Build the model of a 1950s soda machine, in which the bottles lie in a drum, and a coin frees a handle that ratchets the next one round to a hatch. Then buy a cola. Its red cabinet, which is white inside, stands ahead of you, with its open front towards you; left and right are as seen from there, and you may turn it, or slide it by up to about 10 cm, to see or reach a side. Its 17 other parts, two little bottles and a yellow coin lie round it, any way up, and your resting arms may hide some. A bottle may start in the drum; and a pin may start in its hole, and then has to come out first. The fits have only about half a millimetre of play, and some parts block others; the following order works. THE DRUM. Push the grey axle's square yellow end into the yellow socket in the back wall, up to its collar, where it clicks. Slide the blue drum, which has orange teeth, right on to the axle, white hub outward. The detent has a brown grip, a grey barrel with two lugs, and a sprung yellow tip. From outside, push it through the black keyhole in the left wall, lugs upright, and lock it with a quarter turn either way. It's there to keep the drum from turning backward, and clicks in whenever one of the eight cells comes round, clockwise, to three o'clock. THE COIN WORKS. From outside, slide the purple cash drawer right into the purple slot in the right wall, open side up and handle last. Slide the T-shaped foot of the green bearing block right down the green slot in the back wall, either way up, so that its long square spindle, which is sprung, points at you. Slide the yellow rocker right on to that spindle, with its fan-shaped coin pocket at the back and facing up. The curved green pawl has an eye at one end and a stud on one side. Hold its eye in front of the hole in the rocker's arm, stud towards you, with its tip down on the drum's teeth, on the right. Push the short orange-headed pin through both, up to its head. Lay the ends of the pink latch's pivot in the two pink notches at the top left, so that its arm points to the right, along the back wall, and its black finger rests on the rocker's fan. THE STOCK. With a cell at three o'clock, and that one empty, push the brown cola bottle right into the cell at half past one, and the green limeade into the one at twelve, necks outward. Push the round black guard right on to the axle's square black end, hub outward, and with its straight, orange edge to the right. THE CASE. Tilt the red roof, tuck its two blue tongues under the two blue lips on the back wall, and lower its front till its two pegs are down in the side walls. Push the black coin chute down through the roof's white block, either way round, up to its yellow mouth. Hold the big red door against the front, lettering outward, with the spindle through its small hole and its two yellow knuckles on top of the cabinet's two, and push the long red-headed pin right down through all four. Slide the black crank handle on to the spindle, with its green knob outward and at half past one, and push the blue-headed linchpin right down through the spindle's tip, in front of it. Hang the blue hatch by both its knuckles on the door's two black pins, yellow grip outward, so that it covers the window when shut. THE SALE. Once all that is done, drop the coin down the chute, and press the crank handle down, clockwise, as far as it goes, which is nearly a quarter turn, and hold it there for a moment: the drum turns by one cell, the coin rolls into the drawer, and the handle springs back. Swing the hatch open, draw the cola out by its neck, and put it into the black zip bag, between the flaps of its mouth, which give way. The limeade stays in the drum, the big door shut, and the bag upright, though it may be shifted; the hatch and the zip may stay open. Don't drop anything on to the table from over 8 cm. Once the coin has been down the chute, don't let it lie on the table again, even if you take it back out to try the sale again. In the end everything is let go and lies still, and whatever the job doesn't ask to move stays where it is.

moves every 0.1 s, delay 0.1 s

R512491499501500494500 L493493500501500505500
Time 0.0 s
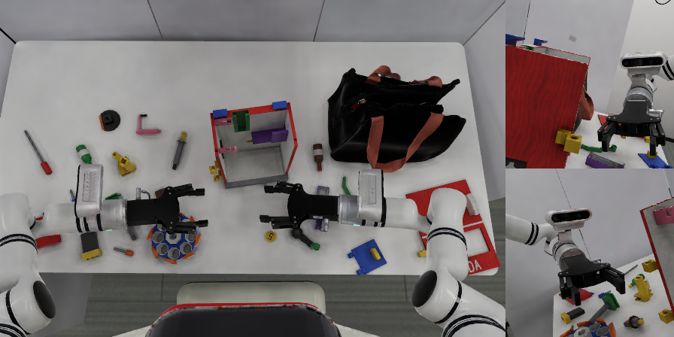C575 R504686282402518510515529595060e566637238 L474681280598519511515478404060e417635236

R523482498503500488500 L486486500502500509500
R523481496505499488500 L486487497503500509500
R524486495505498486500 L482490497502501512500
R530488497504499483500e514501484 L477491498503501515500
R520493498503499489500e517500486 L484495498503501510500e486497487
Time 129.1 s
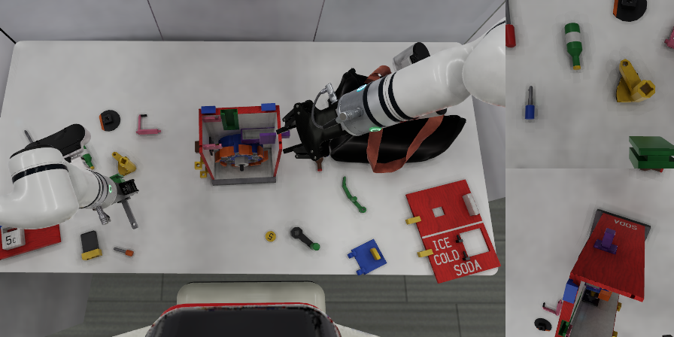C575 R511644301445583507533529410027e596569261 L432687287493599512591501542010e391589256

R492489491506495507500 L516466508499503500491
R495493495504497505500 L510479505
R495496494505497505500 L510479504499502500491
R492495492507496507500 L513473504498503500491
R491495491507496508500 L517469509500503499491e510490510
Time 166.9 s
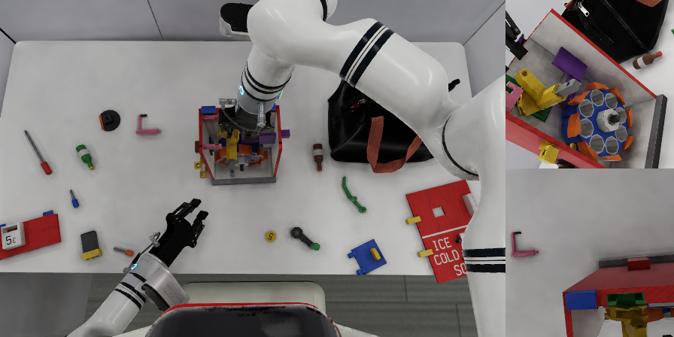C575 R492658309479598497598521499027e550576279 L470694282549540578532575442030e406626186

R515482477497515493500
R516489480497515493500
R516496483498514493500
R516501486498515493500
R515502486498514493500
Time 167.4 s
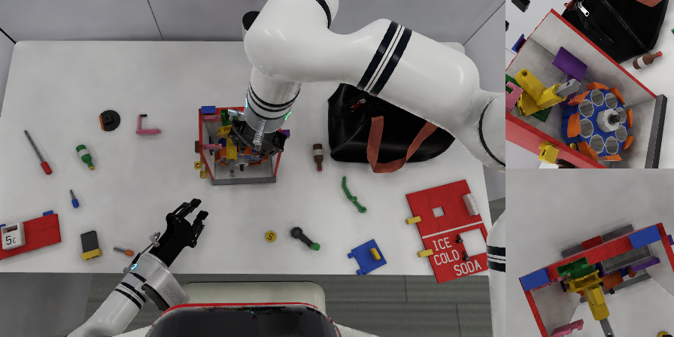C575 R499653299489599496595509471027e554570278 L470694282549540578532575442030e406626186

R515504488498515493500e501503500
R514505488498515493500e500505501
R514508488499515493500
R514509488499515493500
R515510489499514492500
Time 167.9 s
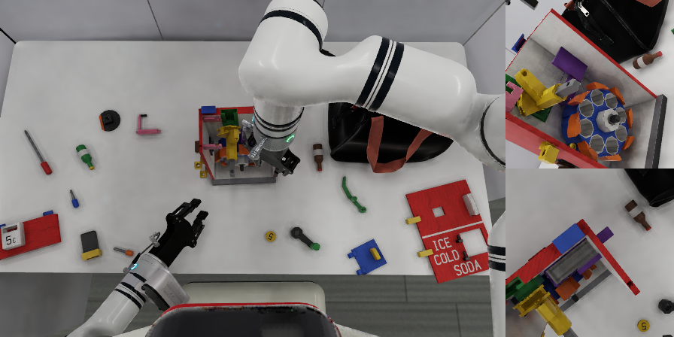C575 R507655293500600495583497444027e554570278 L470694282549540578532575442030e406626186

R515511490500515492500
R514511490500515493500
R514512491500514493500
R515513492501515492500
R514514491501515492500
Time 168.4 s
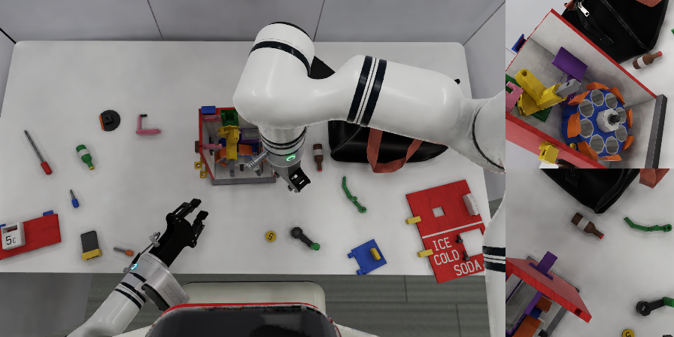C575 R514661288512599493562487423027e553572278 L470694282549540578532575442030e406626186

R514515492502514492500
R515516493502514492500
R514517493502514493500e497514501
R514517493502515493500e497516501
R514518493503515492500
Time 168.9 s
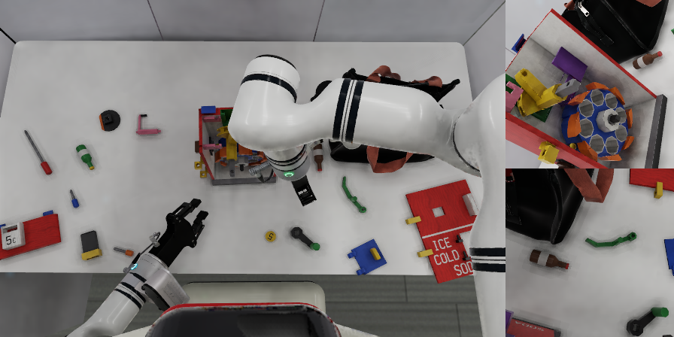C575 R522668285523597491535483408027e551576279 L470694282549540578532575442030e406626186

R514519495503515492500
R514521496503514492500
R514522496504514492500
R513524497505514493500
R513525498505514493500
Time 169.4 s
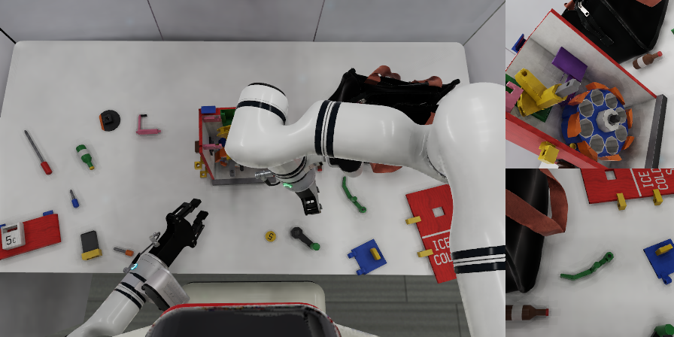C575 R529678282535593490506487401027e548583278 L470694282549540578532575442030e406626186

R513528500505514492500
R512529501504513493500
R506519500503507496500e495521496
R504516501502506497500e496520495
R505518502502506497500
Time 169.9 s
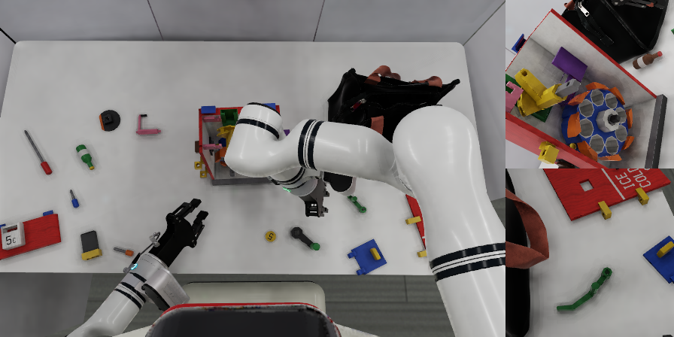C575 R535690283542590489485495401027e544592277 L470694282549540578532575442030e406626186

R506518503502506497500
R504515502502505497500
R502508501501502498500
R500507501501501499500
R501507503
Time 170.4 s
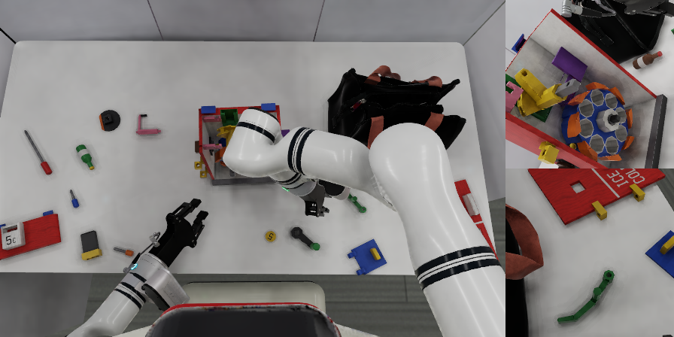C575 R537696284546588488477499403027e541598274 L470694282549540578532575442030e406626186

R501508503e499510496
R501508503501501500500e498510496
R501507501
R501507502500502499500
R500506502
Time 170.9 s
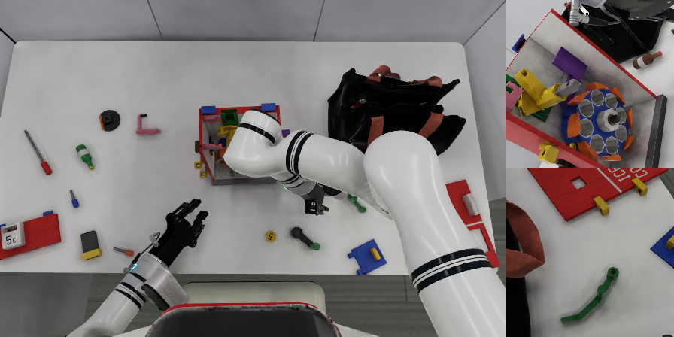C575 R538700285546588488475500403027e540601273 L470694282549540578532575442030e406626186

R499503501
hold
hold
hold
R514498504
R529495506501500499500
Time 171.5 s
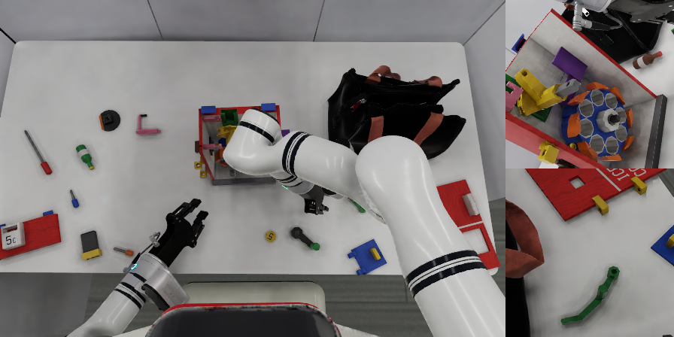C575 R538701286546588487474500403027e539602273 L470694282549540578532575442030e406626186

R532494507
R527507505
R524517504501501499500
R518516502
R511515501e505516493
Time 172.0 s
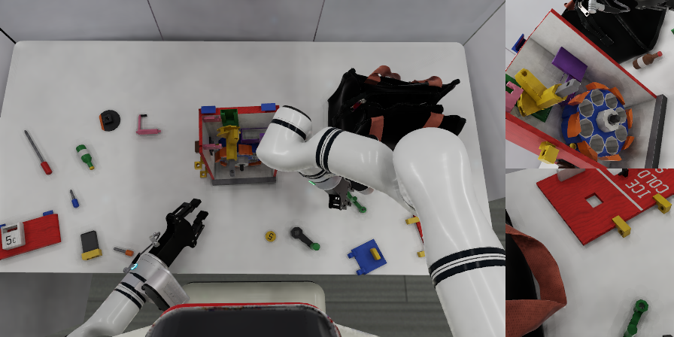C575 R552703289548587489473502404027e549603274 L470694282549540578532575442030e406626186

R508516500e503517492
R508515497
R506511499
R505509500
R504508499
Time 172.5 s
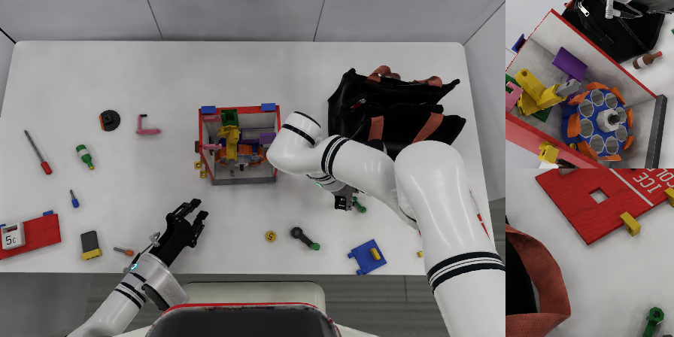C575 R555709289548587489473502404027e550608272 L470694282549540578532575442030e406626186

R503507498
R503507499
R504506499
R503506499
R502504499500500500473
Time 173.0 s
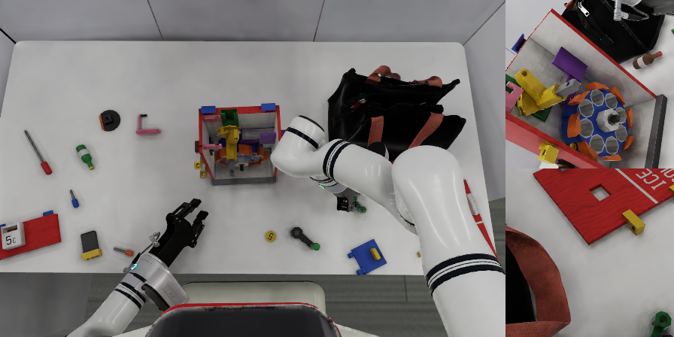C575 R557712289548587489473502404027e550610271 L470694282549540578532575442030e406626186

R500502500500500500473
R500501500500500500484
R499501499500500500491
R499501499500500500491
R499501499500500500491
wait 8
R499495500 L497500498494497495500
R500489501 L494501496488494491500
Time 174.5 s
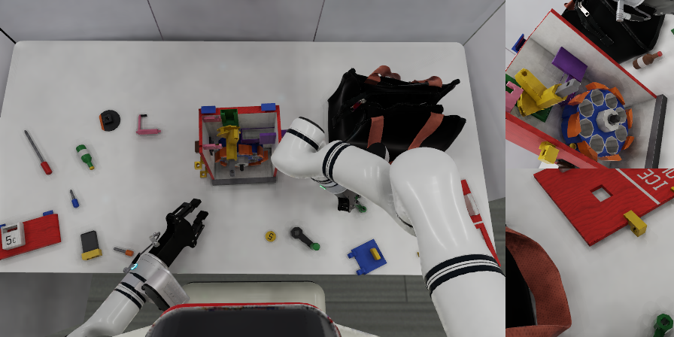C575 R558713289549587489473503404010e550610270 L470694282549540578533573441030e406625186

R501485501 L492502495485492491500
R502485501 L491504494485492491500
R501491500 L492503493485492490500
R501497501 L491503494485492491500
L492502494485491491500
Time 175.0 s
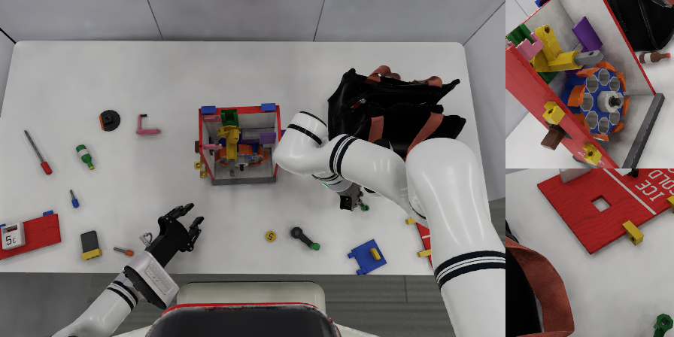C575 R558708289548587489473502404010e553607272 L467695279547551572553549431030e404622183

L492502493485490491500
Re502504498 L492502493485490492500
Re502504498 L493502495486490492500
R501500499 L494502495486489491500
L494501494486489491500
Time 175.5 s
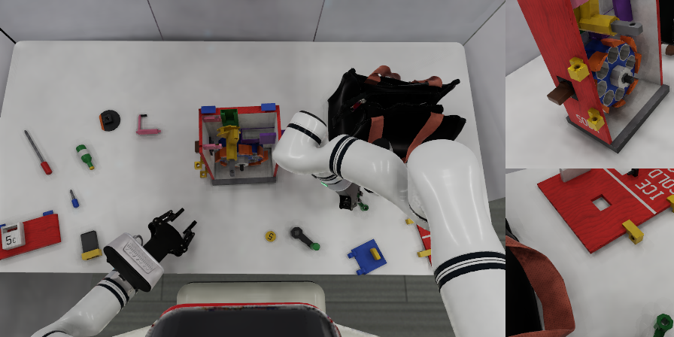C575 R558708289548587489473502404010e553608272 L463696276543562565571522433030e408622179

L494501494486489492500
L494501494486489493500
L494501495487488493500
L493501495488488494500
L492502495487488494500
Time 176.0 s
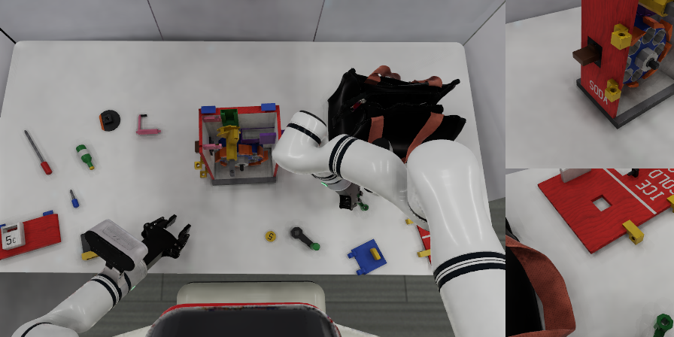C575 R558708289548587489473503404010e553608272 L460696273540572557585495447030e415624176

L492501495487488494500
L493501496488488495500
L494501496488488495500
L493501496488487496500
L493501497488487496500
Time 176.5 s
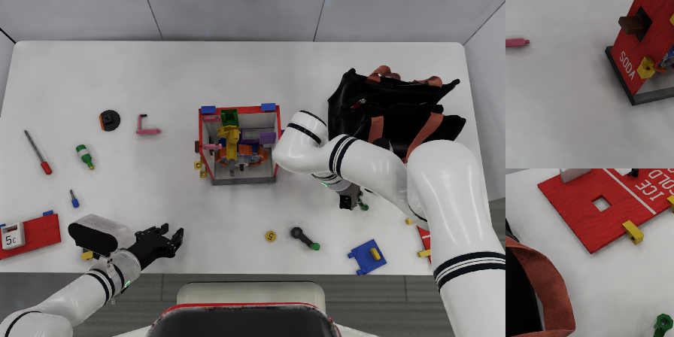C575 R558708289548587489473503404010e553608272 L456697270536580548593475472030e420628179

L493501497489487496500
L493500497489487497500e496506511
L493500496489486497500e492505512
L492501496489487498500
L491502495489486498500
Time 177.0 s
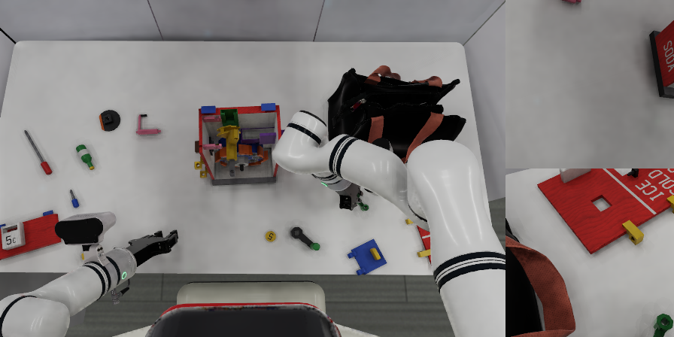C575 R558708289548587489473503404010e553608272 L452698267532587538593464504030e421632184

L493500497490486498500
L493500496490486498500e490504515
L493500497490485498500e485503516
L491501495490486500500
L492501496490486500500
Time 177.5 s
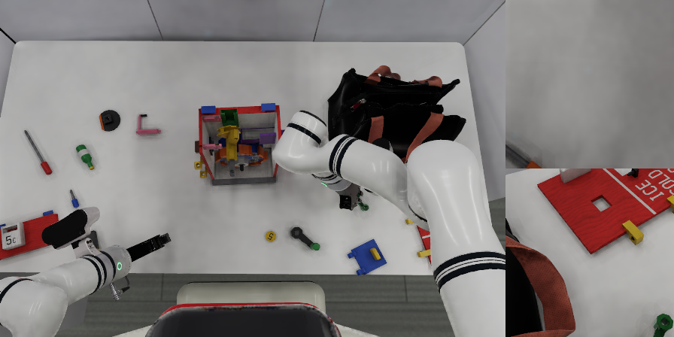C575 R558708289548587489473503404010e553608272 L449699264526592528586464537030e419635191

L493501497490485500500e494504518
L493501497490485500500e490502518
L491501495490486501500
L492501495491485501500
L493501496491484501500e496502515
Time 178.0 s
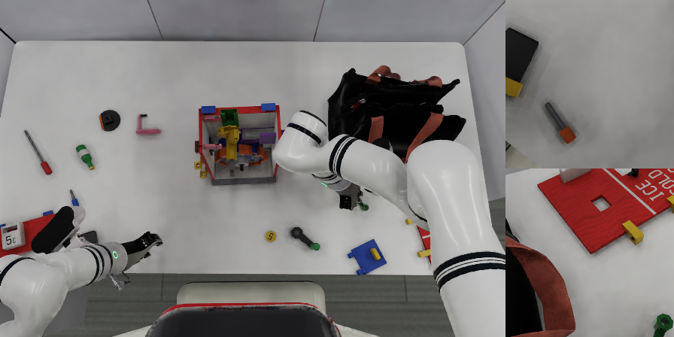C575 R558708289548587489473503404010e553608272 L445699262520596517571474565030e418637199

L493501496491484501500e491500516
L492501496491485502500
L494501495491485502500
L494500496493486502500
L495500497494487502500e490498512
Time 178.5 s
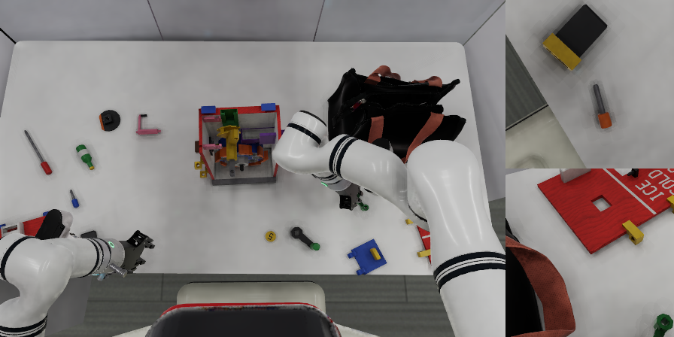C575 R558708289548587489473503404010e553608272 L441700259515599506548488587030e418639207

L495501498495489502500e485495511
L494500498495492502500
L495500497494490502500
L497500497495489502500
L499500499498494501500e492497506
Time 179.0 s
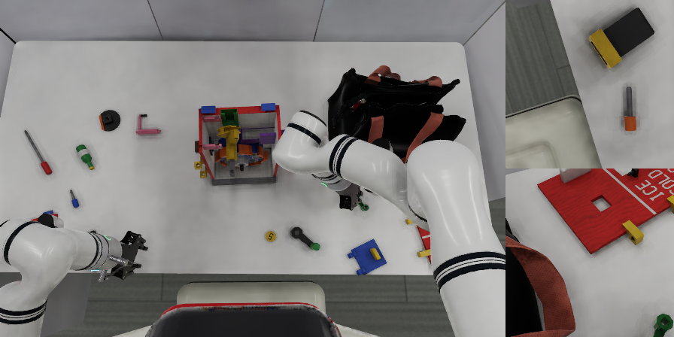C575 R558708289548587489473503404010e553608272 L438700257511599498529499596030e415638212

Le489496503
hold
hold
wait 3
L491511502
L483519504
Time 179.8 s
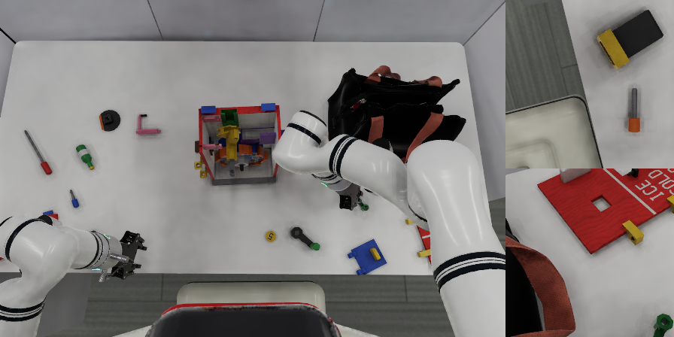C575 R558708289548587489473503404010e553608272 L438701257510599498526500597030e413637213

L481519502
L486516502500500501500
L490514501e492496499
L492512501e492496499
L493510501
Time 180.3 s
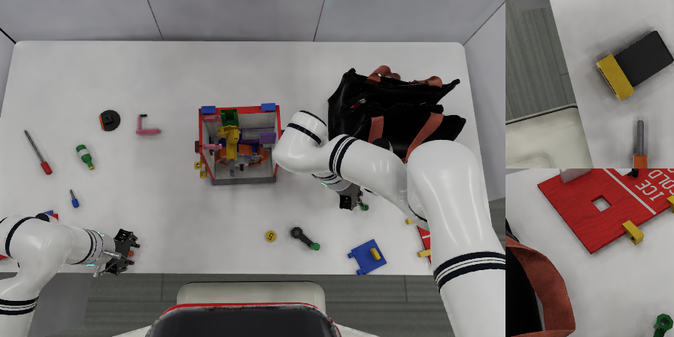C575 R558708289548587489473503404010e553608272 L432709259510600498527500596030e410636211

L495508500
L498507499
L499506499
L500506499
L500506499
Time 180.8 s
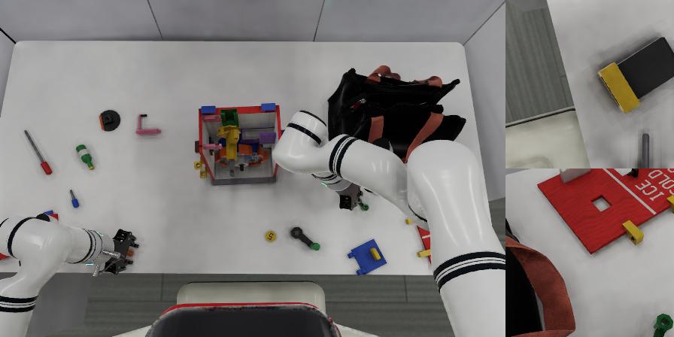C575 R558708289548587489473503404010e553608272 L430713259510599497526500596030e409635210

L499505499
L498503500500500501487
L498502500500500501487
L499501500500500501492
Le496498501
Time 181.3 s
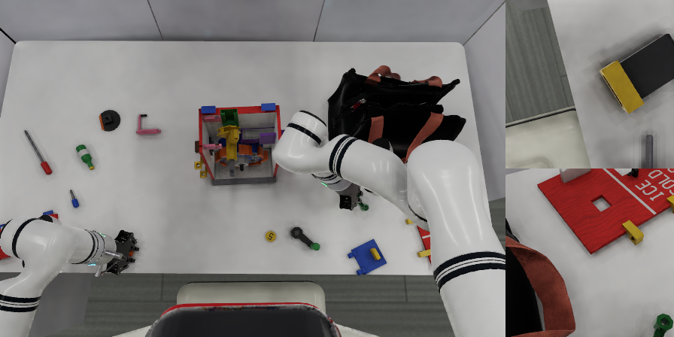C575 R558708289548587489473503404010e553608272 L430715259510599497526500596019e410636210

Le496498501
L498499501
hold
L500501500
hold
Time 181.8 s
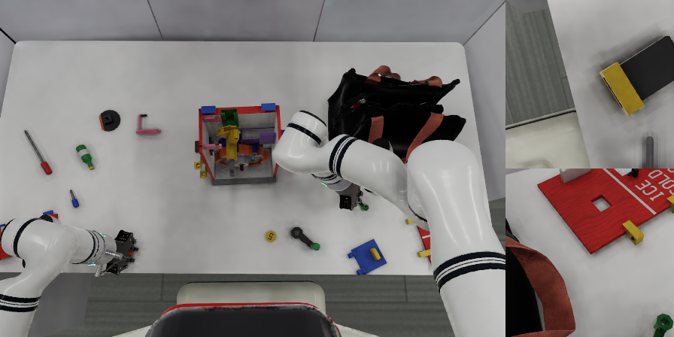C575 R558708289548587489473503404010e553608272 L430715259509600497527501596018e409635210

L500501500500500500482
L500501499500500500482
L500501500500500500490
L500501500500500500490
L501501499500500500490
L500500499
L500500500
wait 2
L500495500
L500489500
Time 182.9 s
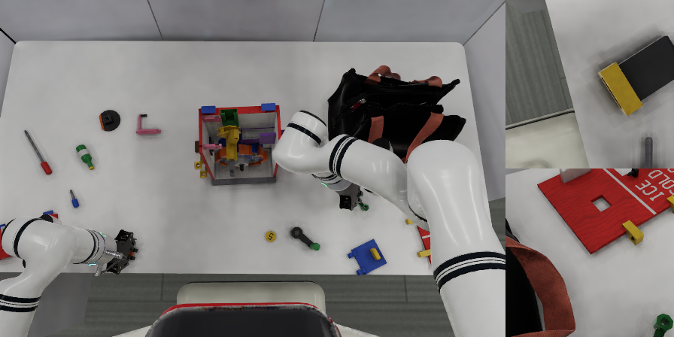C575 R558708289548587489473503404010e553608272 L430715259509600497527500596011e409635210

L509480504503506496490
L518474508507512492490
L521478508508514490490
L520484505507513491490
L520486506508512491490
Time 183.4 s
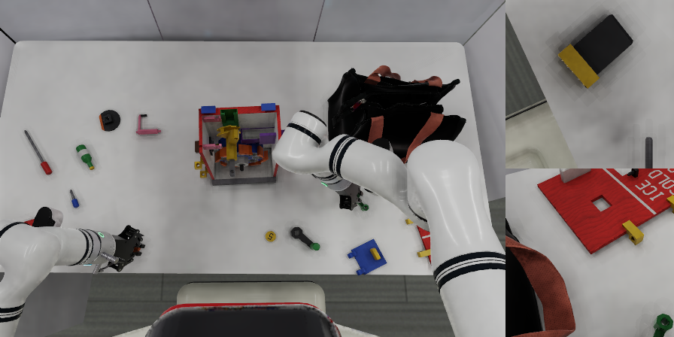C575 R558708289548587489473503404010e553608272 L437705262520598504542488590011e406633209

L521485508509513491490
L520486507510513492490
L521486508510513492490
L521486507510512492490
L522485508511512492490e504501490
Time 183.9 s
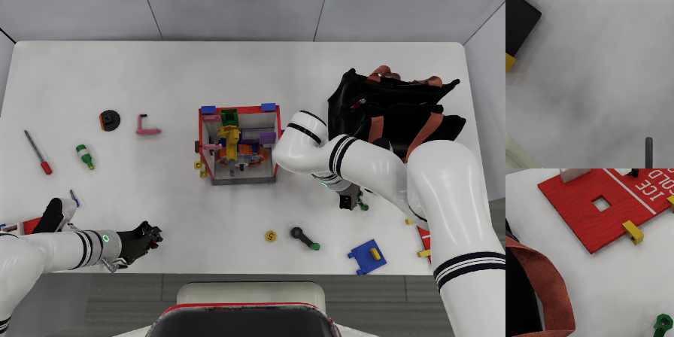C575 R558708289548587489473503404010e553608272 L449698266536592513559466573011e404632205

L521485507511511492490e506501490
L523485507511511492490
L523485508512511492490
L523485508513511493490
L522485507513510493490
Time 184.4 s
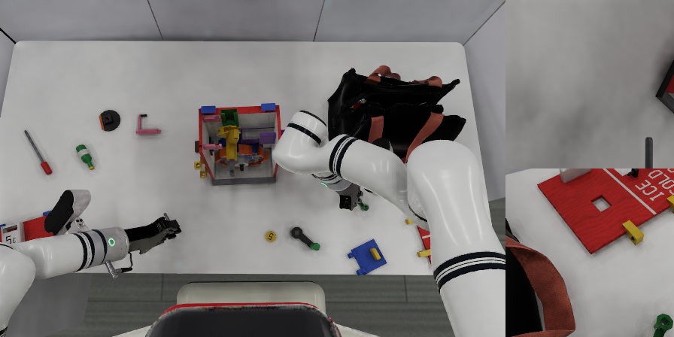C575 R558708289548587489473503404010e553608272 L460691270552582523567444549011e405632201

L523485506513510493490
L523485507514510493490
L523486507514510493490
L522486507514508494490
L523485507514508494490
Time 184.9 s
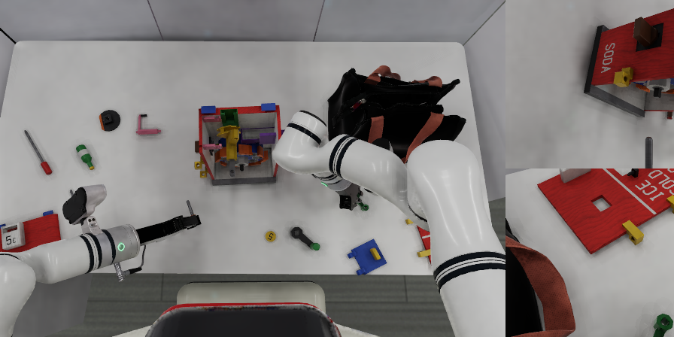C575 R558708289548587489473503404010e553608272 L471683274566569531567428518011e408632197

L523485507515508494490
L523485507515508494490
L523485507515507495490
L523484508516507495490
L517488505511504496490
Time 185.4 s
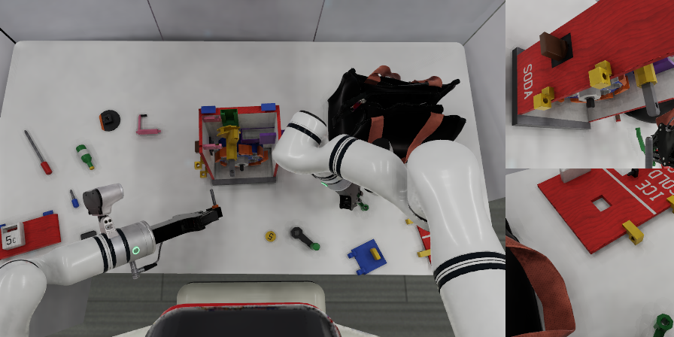C575 R558708289548587489473503404010e553608272 L483676278576553537561422485011e411633195

L510493503506502497490
L505497501503501498490
L502498501
hold
hold
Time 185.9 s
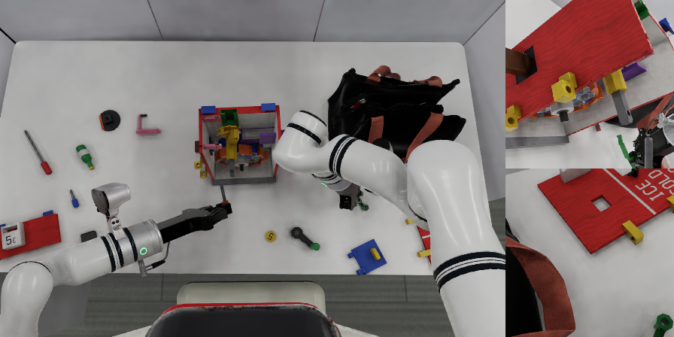C575 R558708289548587489473503404010e553608272 L486673279579547539558422477011e414634194

hold
R498501492498507502491
R496502484496514505491
R494502480495516507491
R493501481494516507491
R490500481494516507491
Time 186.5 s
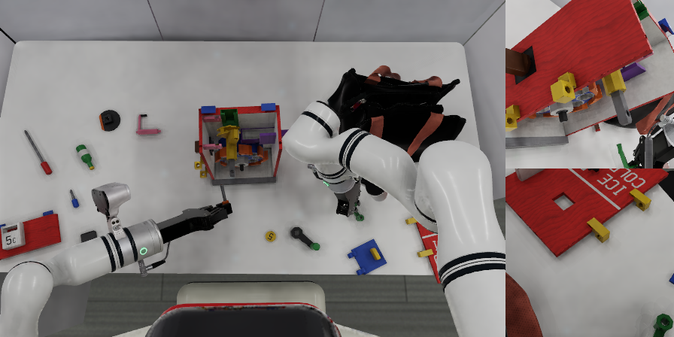C575 R555709283539589476457494410010e556609271 L486673279579547539558422477011e414634194

R487499482494515508491
R483498483493514509491
R481496485493513510491
R478495486493512511491
R478493488494510512491
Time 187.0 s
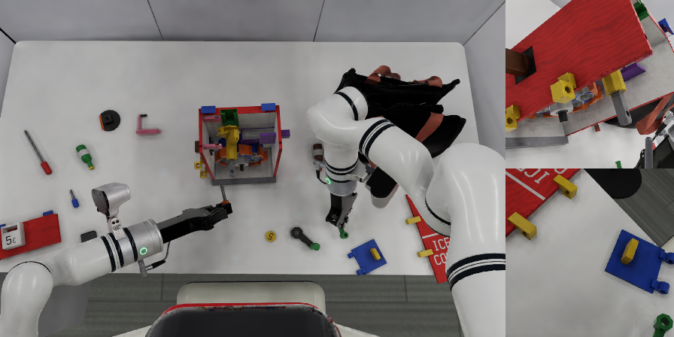C575 R547708274516589458439475425010e560609271 L486673279579547539558422477011e414634194

R478493490495509511491
R479492491495509511491
R477492489494509510491
R476493487493510509491
R476494486494509507491
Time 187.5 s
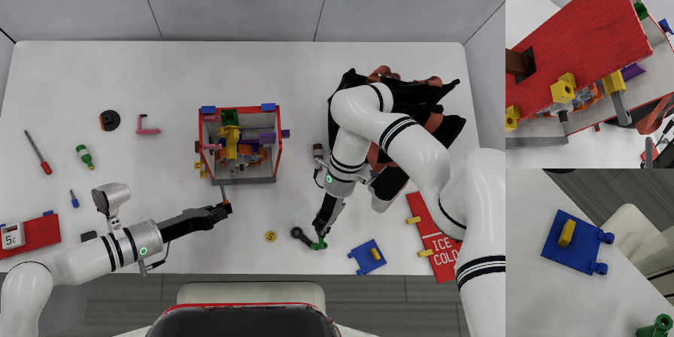C575 R535704268491585448434456439010e564611269 L486673279579547539558422477011e414634194

R479495485494508506491
R477494482493509506491
R474494479492511505491
R471492476490512505491
R471491476489512505491
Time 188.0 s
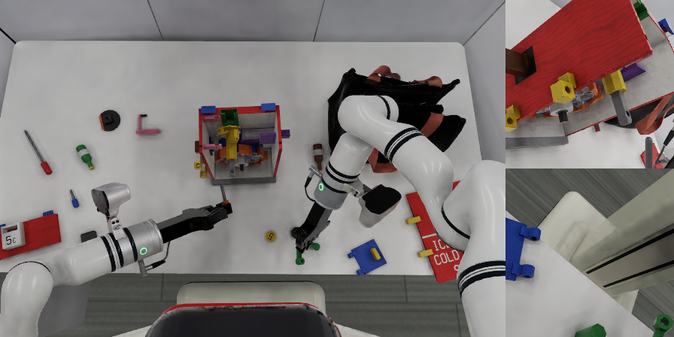C575 R523701260473576441430443458010e566614266 L486673279579547539558422477011e414634194

R479493483492509504491
R479491485493509503491
R476488484491511503491
R474486484489512504491e502514487
R474486485489512503491e501514487
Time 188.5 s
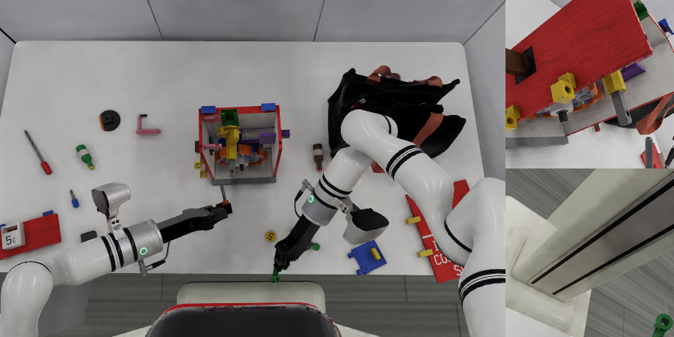C575 R510696251457564437427434482010e569619262 L486673279579547539558422477011e414634194

R475484484488511503491
R475482487488511503491
R477482489488512502491
R477481490488512503491
R478481493487511502491
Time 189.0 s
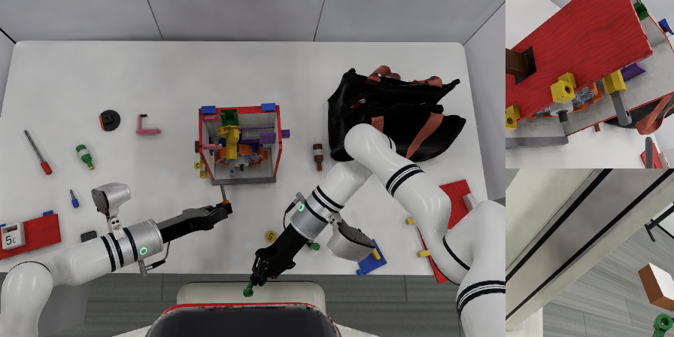C575 R498687244441548435429431513010e570625256 L486673279579547539558422477011e414634194

R478480495487511501491
R480480496487511501491
R481480497487511501491
R482480499486511501491
R482479500486510501491
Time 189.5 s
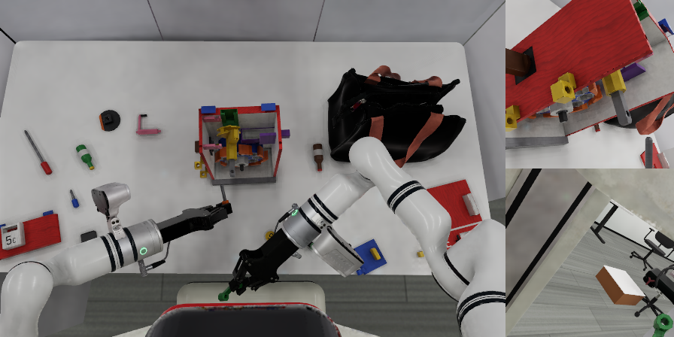C575 R488677241428532439435437543010e571629250 L486673279579547539558422477011e414634194

R484479501485510501491
R484479502485510501491
R486480503485509500491
R486479504485509500491
R487479506484509500491
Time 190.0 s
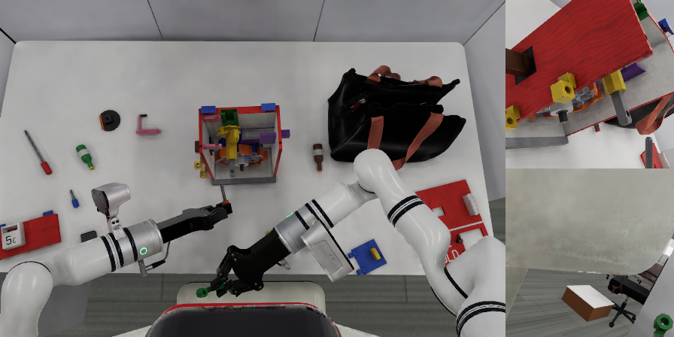C575 R481667242418517445444454569010e572632245 L486673279579547539558422477011e414634194

R488479506484508501491
R489479507484508501491
R490479508483508500491
R492480509483507500491e505501495
R492480509483506501491e505500496
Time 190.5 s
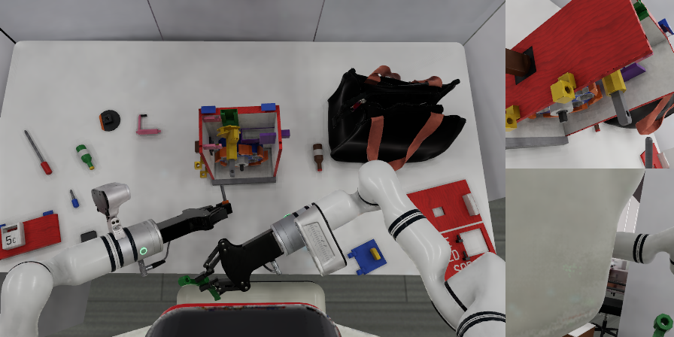C575 R475656245411501454455478587010e572634240 L486673279579547539558422477011e414634194

R494483510482506500491
R495483510481506500491
R496486509482505500491
R496488508484504500491
R496489509484503499491
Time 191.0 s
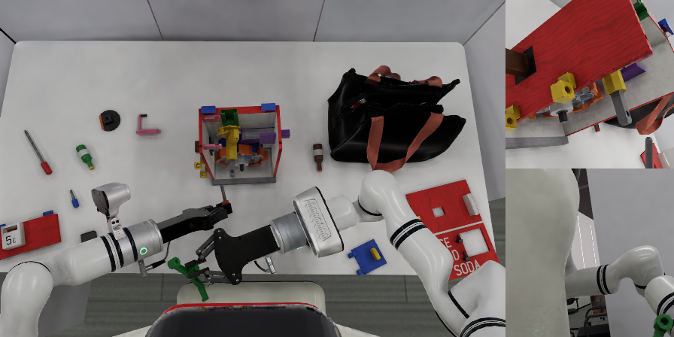C575 R473648250407489465464509593010e574635237 L486673279579547539558422477011e414634194

R497489509484503499491
R497490509484503500491
R498492508484503500491
R498492509483502500491e504499499
R498492509483502500491e504498500
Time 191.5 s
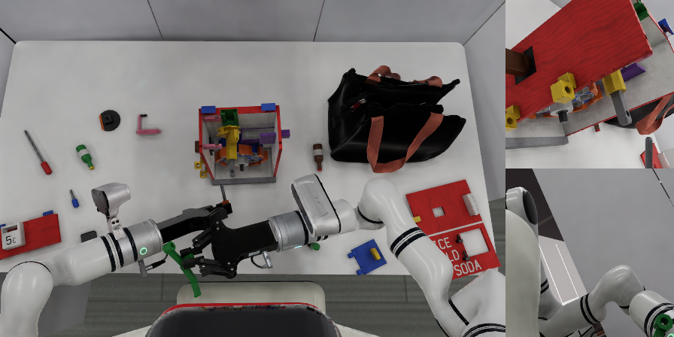C575 R471643254405480474468537588010e574636235 L486673279579547539558422477011e414634194

R499493510483502499491
R500494510483501500491
R500494510483501501491
R500494510483501501491
R500495508485501500491
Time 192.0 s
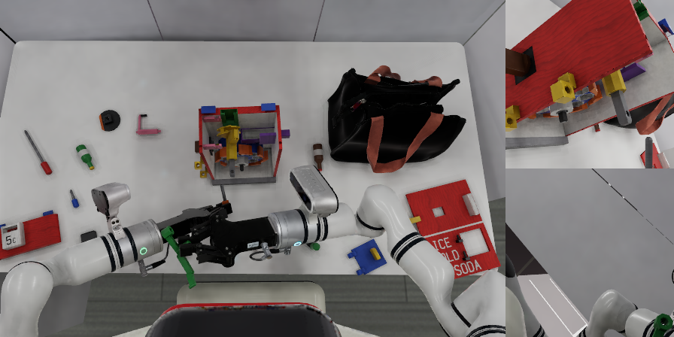C575 R471640259405474483470562572010e575636234 L486673279579547539558422477011e414634194

R500496507488501500491
R500497506489500501491
R500498504493500501491
hold
hold
